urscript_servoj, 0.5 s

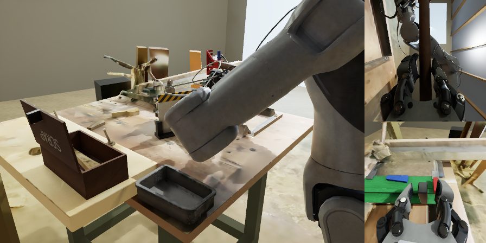R joints -162 63 120 -77 52 18 -39, 680 -256 109, 97 5 -25, 5 -100 0, 49. L joints 44 -47 -17 -126 -47 0 15, 351 -81 236, 50 -86 1, 1 1 100, 26. Camera -155 789 427, 64 -67 -37, -73 -69 0
servoj([-2.8245, 1.0929, 2.0867, -1.3381, 0.9038, 0.3072, -0.6782]) # right
rq_move(152) # right
servoj([0.7620, -0.8141, -0.2881, -2.1909, -0.8260, -0.0002, 0.2677]) # left
rq_move(201) # left

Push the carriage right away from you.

servoj([-2.7324, 1.0065, 2.0447, -1.5559, 0.8796, 0.3744, -0.7541]) # right
rq_move(150) # right
rq_move(255) # left
